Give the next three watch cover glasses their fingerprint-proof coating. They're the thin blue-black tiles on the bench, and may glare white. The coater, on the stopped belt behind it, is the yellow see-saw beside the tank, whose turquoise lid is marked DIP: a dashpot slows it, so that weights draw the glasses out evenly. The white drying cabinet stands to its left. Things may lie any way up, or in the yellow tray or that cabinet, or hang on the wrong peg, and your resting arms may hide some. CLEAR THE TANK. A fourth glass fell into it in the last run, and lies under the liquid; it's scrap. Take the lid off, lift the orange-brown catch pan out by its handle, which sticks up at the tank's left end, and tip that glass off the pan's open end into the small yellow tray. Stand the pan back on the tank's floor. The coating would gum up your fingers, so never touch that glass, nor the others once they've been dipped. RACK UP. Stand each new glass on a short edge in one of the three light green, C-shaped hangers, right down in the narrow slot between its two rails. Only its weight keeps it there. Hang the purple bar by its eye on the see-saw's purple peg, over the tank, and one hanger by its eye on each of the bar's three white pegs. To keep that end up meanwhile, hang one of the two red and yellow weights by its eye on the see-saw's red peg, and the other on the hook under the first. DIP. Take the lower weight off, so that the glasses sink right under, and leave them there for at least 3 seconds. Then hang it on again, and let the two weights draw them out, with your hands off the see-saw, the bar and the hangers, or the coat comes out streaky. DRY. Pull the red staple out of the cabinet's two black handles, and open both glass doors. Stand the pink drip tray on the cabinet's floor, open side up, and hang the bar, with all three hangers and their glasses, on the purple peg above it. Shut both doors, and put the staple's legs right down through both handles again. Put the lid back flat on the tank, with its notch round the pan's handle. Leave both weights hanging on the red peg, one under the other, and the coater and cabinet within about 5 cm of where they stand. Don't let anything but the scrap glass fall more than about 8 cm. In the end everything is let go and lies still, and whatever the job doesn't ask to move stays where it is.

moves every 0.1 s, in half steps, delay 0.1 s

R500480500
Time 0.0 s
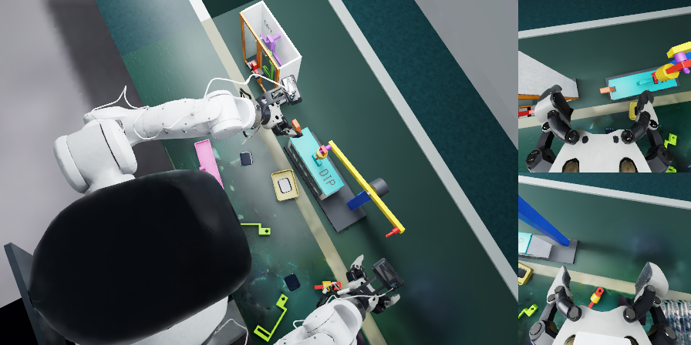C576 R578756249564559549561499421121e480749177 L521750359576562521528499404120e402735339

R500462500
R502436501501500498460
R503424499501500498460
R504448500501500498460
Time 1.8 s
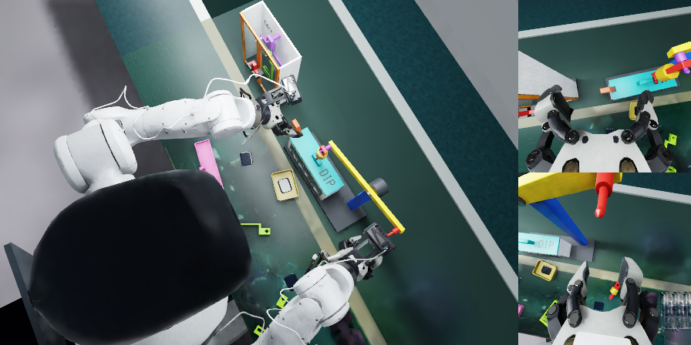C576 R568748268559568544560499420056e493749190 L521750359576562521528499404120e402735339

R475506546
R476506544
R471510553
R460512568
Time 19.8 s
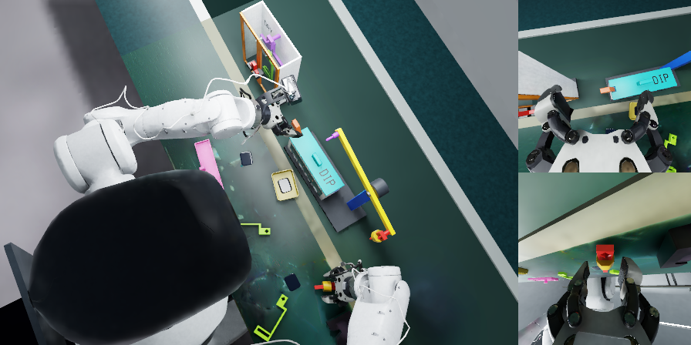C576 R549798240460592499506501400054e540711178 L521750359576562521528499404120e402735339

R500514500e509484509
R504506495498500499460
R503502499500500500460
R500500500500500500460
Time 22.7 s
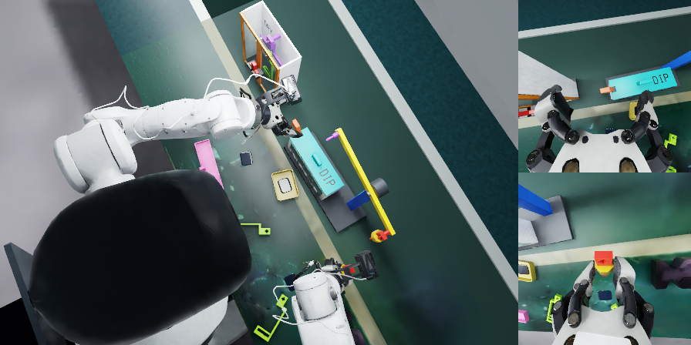C576 R559781252546585527534511407032e542690167 L521750359576562521528499404120e402735339

R508482526510492469490
R509480528509490467490
R511476529509490467490
R512476532510490469490
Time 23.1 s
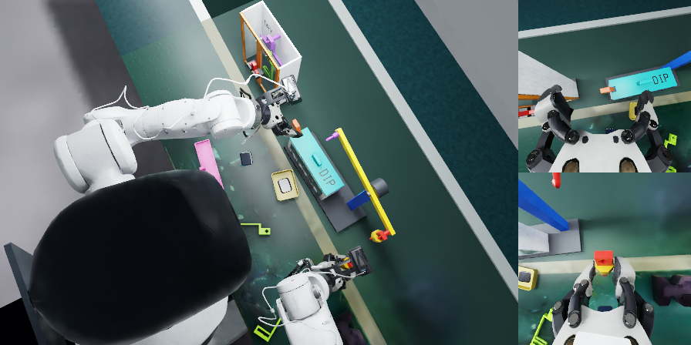C576 R562777257564568535542508409032e543693170 L521750359576562521528499404120e402735339

R515472535510492467490
R519472535509492467490e511510538
R517482530506494477490
R519488522504496486490
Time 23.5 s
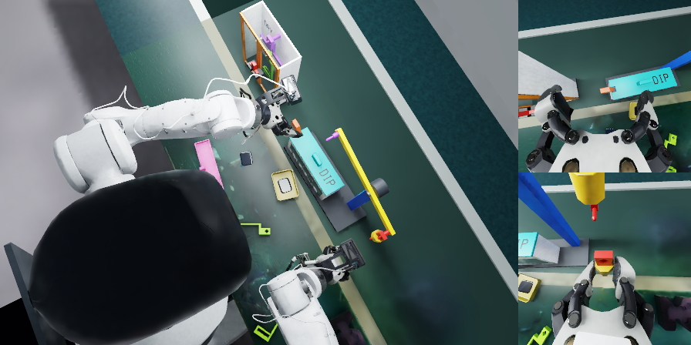C576 R565771264575550544548504413032e544696176 L521750359576562521528499404120e402735339

R519490517502498490490e512484527
R515492516502498495490e513478530
R515488516502498495490
R515490511501498494490
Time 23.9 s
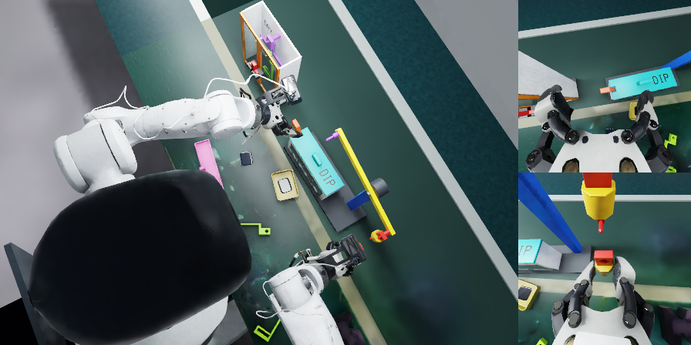C576 R568770267577545546550502413032e546694181 L521750359576562521528499404120e402735339

R513492510501498494490
R513492510502500495490e510478531
R511494509502500495490e510474535
R507492508
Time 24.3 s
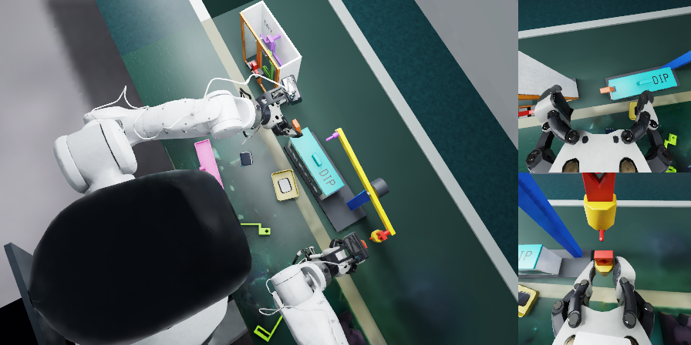C576 R570769269578542546550502414032e547692184 L521750359576562521528499404120e402735339

R505494504
hold
hold
R503500503501502503490
R506500507501502507490
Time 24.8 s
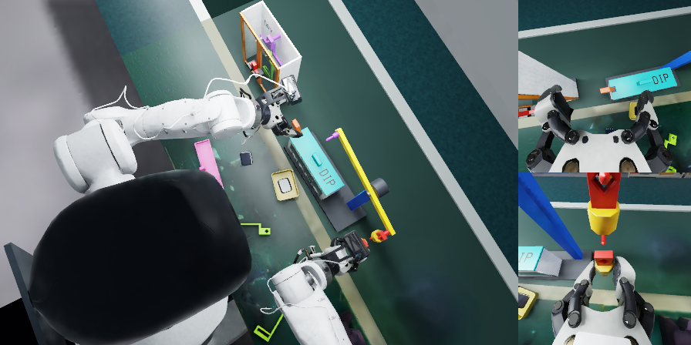C576 R571769270579541546551501414032e548690187 L521750359576562521528499404120e402735339

R508498510e505474522
R513494510e506472529
R512494508
R511496505
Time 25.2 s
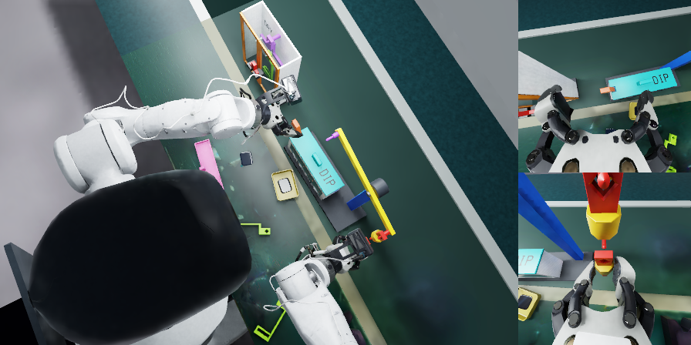C576 R572769271578543546550503413032e549686190 L521750359576562521528499404120e402735339

R510500507
R512500508e502478529
R514498508e503474532
R516494509
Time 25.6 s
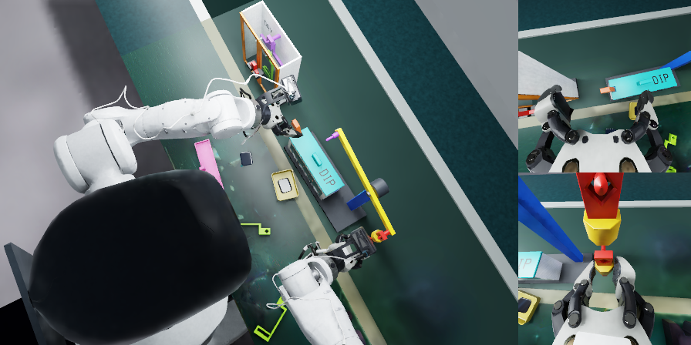C576 R574769272577543546550503413032e549684193 L521750359576562521528499404120e402735339

R514496508
R512500508
R514498508e501484522
R514498508e500482524
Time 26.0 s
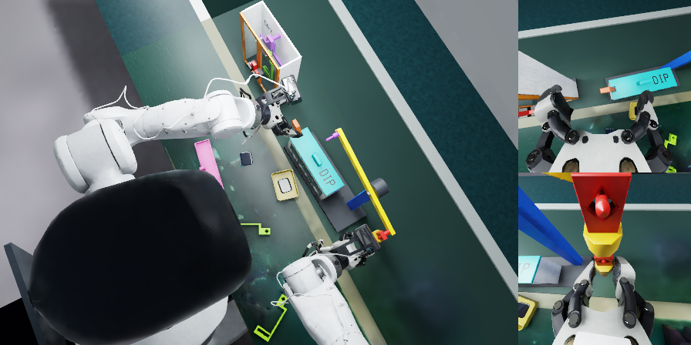C576 R577769274578543546550503413032e549682196 L521750359576562521528499404120e402735339

R508498506
R504502502
R500504500
R500504500
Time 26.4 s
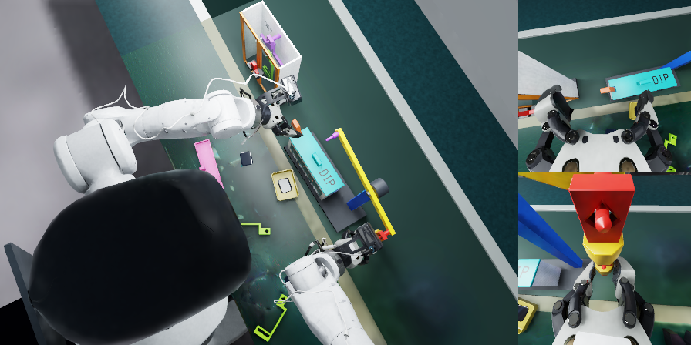C576 R578769274578543546550502413032e549680199 L521750359576562521528499404120e402735339

R500504500e500494515
Re500494515
hold
hold
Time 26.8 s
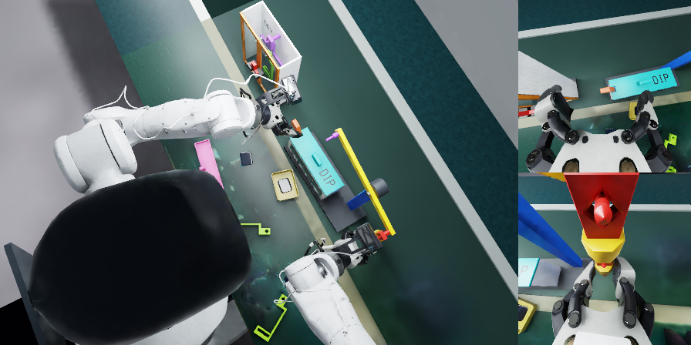C576 R578769274578543546550503414032e549679200 L521750359576562521528499404120e402735339

hold
R500500500500500500519
R500500500500500500519
R500500500500500500516
hold
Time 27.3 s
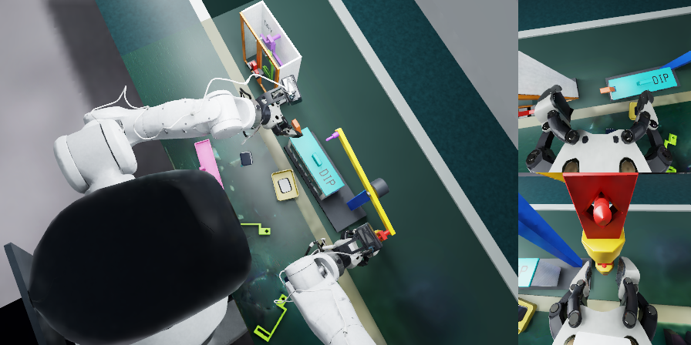C576 R578769274578543546550503413047e549679200 L521750359576562521528499404120e402735339

hold
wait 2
R475500487
R451500473
R435512479502510510489
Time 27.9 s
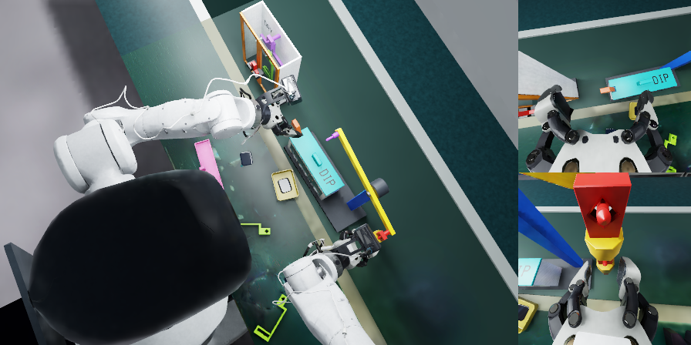C576 R576768273578541547550503413049e549680200 L521750359576562521528499404120e402735339

R435518492505520518489
R446516517508524521493
R459518527509528524500
R465516534510528522500
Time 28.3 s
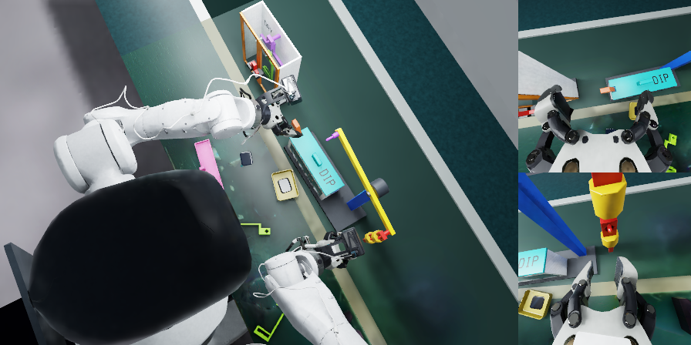C576 R565771272579549536535511407039e549687200 L521750359576562521528499404120e402735339

R465514534510528522500e492518551
R465516534510528522500e491506558
R470510537509526519500
R471512535510528522500
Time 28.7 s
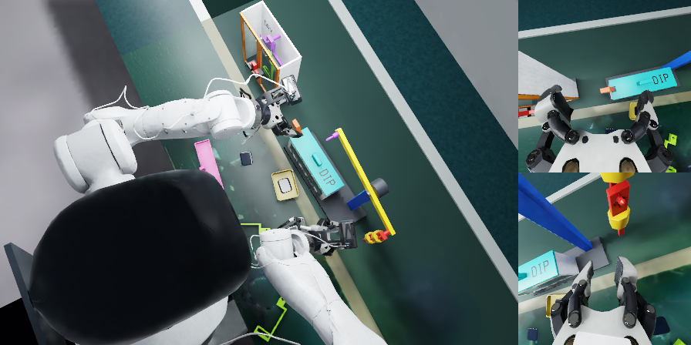C576 R558774279577560523512521403039e547692209 L521750359576562521528499404120e402735339

R467514533510530522500
R467514533510528522500e487494553
R465516533510528522500e486484555
R473508534509528519500
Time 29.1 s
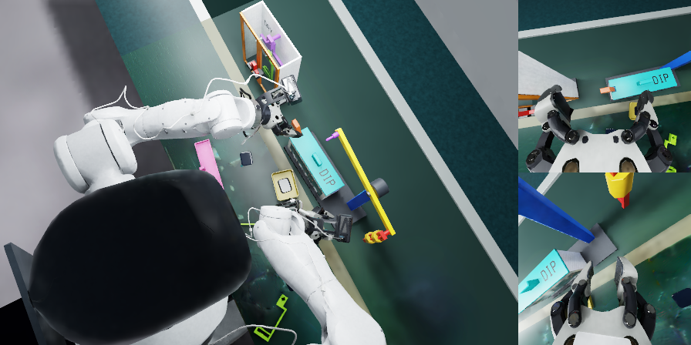C576 R551778285569571511487527405039e544694218 L521750359576562521528499404120e402735339

R472510533511528520500
R469514534510528522500e484496539
R468516532509528524500e483488543
R473510534509528519500
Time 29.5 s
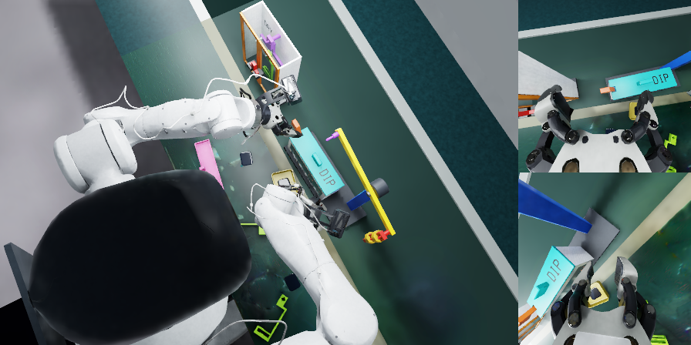C576 R545780291558581502463529412039e541694225 L521750359576562521528499404120e402735339

R472512533509530519500
R465516533510530522500
R466516531510528522500e484490530
R468516532510528522500e485482533
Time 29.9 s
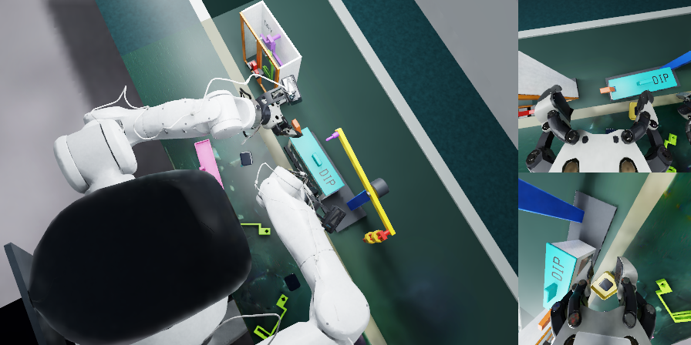C576 R539783298545589496440527424039e538695231 L521750359576562521528499404120e402735339

R475510535509528519500
R474512532508530521500
R465516533510530522500
R465516533512530523500
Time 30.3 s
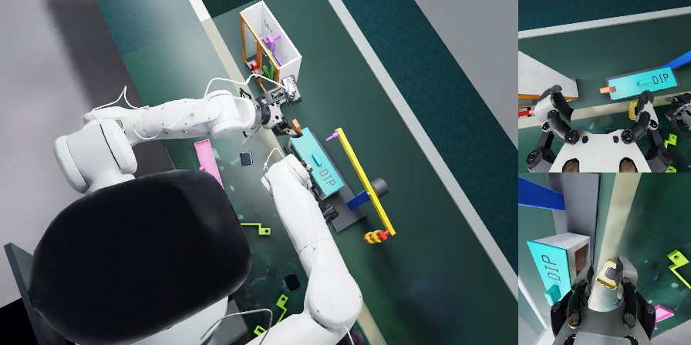C576 R534785304530595494422521441039e535695236 L521750359576562521528499404120e402735339

R464516532509528524500e487520509
R478510519505516513500
R483508519506514511500
R479510521507518514500
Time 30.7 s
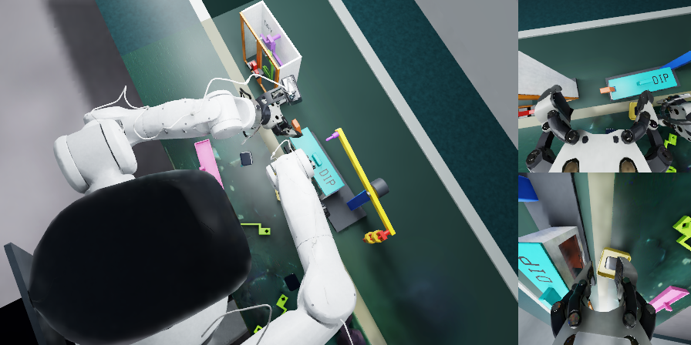C576 R529787309517598495411513456039e533699237 L521750359576562521528499404120e402735339

R477510520507518514500
R484506510505510509500
R489506510503508508500e493524497
R489506510503510508500e490528498
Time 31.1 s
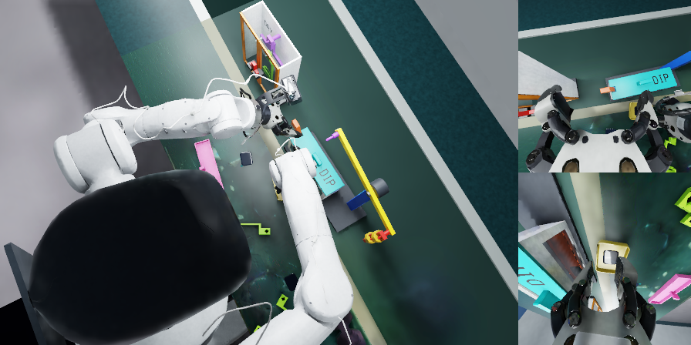C576 R526788312510599498407508465039e532701238 L521750359576562521528499404120e402735339

R485508509502510510500
R485506509502510510500
R489506510503510508500
R486506511503508508500
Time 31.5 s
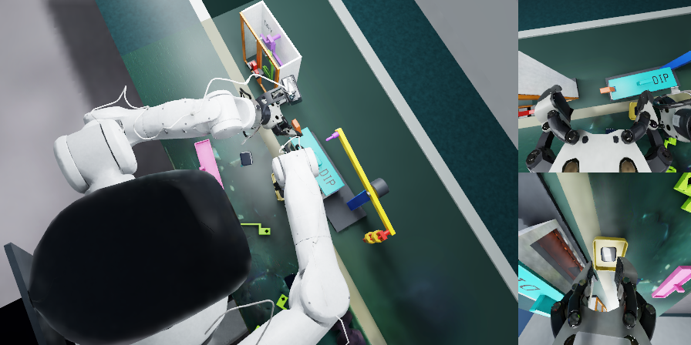C576 R524790314504600498404503472039e530705238 L521750359576562521528499404120e402735339

R490504507502504505500
R496502505e495514496
Re497512497
R496502500
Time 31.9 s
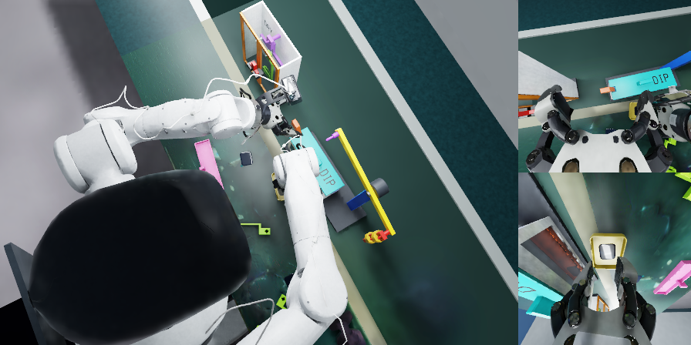C576 R523790315502600500403502475039e529706238 L521750359576562521528499404120e402735339

hold
hold
hold
hold
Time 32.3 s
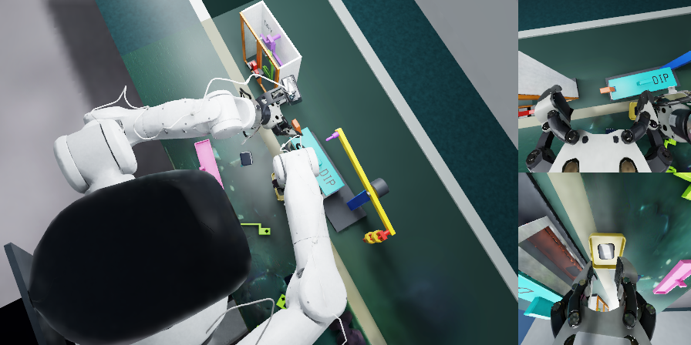C576 R523790315501600500403501475039e529707238 L521750359576562521528499404120e402735339

R498506499
R498512499
R498516499
R497516497
R496514498
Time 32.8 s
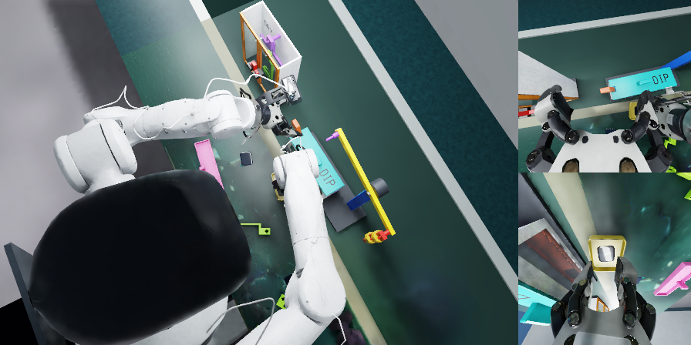C576 R522792315501600500403501475039e529708238 L521750359576562521528499404120e402735339

R498512499
R498514499
R497514501
R497512501
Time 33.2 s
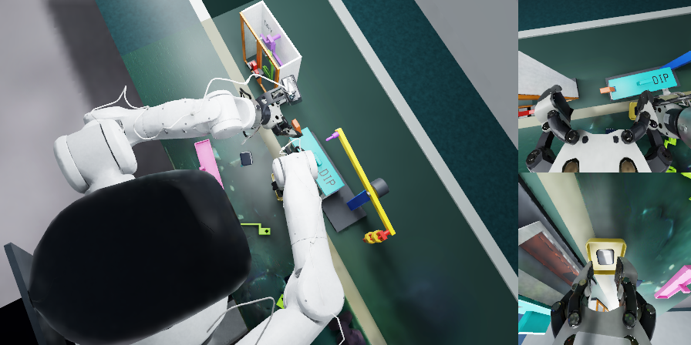C576 R522795315501600500403501475039e528709238 L521750359576562521528499404120e402735339

R497514501e492514498
R498516499e492516498
R496512500
R497510501
